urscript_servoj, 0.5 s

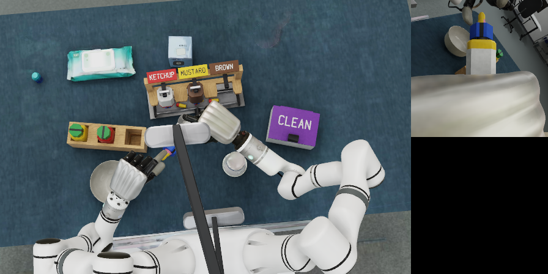R joints 42 -98 11 -91 -94 69 -15, 341 45 232, -11 88 -46, 62 42 66, 44, tips -19 92 124, -34 134 145, -32 81 87, -42 81 67, -56 83 54. L joints -12 -104 -6 -67 129 109 13, 260 117 269, 43 -85 -31, 28 -20 94, 62, tips -2 85 131, 12 142 147, 18 80 84, 35 78 77, 50 82 63. Camera 63 27 1569, 18 -2 -98, -11 -99 0
servoj([0.7391, -1.7114, 0.1893, -1.5944, -1.6442, 1.2090, -0.2570]) # right
rq_move(147) # right
set_thumb([-0.019, 0.092, 0.124]) # right
set_index([-0.034, 0.134, 0.145]) # right
set_middle([-0.032, 0.081, 0.087]) # right
set_ring([-0.042, 0.081, 0.067]) # right
set_little([-0.056, 0.083, 0.054]) # right
servoj([-0.2097, -1.8183, -0.1015, -1.1764, 2.2598, 1.9044, 0.2252]) # left
rq_move(102) # left
set_thumb([-0.002, 0.085, 0.131]) # left
set_index([0.012, 0.142, 0.147]) # left
set_middle([0.018, 0.080, 0.084]) # left
set_ring([0.035, 0.078, 0.077]) # left
set_little([0.050, 0.082, 0.063]) # left

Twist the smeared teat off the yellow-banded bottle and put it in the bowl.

servoj([0.7378, -1.7127, 0.1899, -1.5934, -1.6442, 1.2119, -0.2546]) # right
rq_move(255) # right
set_index([-0.034, 0.133, 0.145]) # right
servoj([-0.2933, -1.9024, -0.1462, -1.0063, 2.2202, 1.9323, 0.0865]) # left
rq_move(106) # left
